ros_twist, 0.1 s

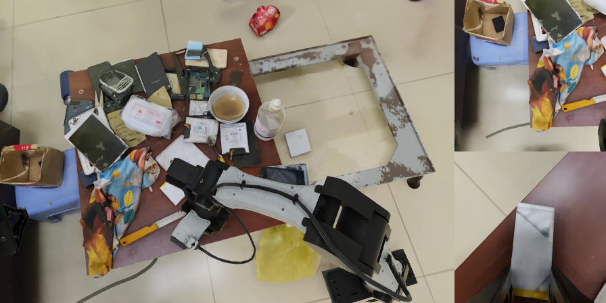R 216 54 14, -31 30 -90, 72 69 -1, 28. L 272 349 315, 45 -2 -89, -1 -100 1, 98. Camera 146 12 768, 31 -9 -95, -25 -97 1

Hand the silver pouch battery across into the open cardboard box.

right_twist: {linear: {x: 0.001, y: 0.008, z: 0.002}, angular: {x: 0.00, y: 0.00, z: 0.00}}
right_gripper: {position: 0.011}
left_twist: {linear: {x: 0.017, y: -0.061, z: -0.048}, angular: {x: -0.31, y: 0.11, z: -0.14}}
left_gripper: {position: 0.098}
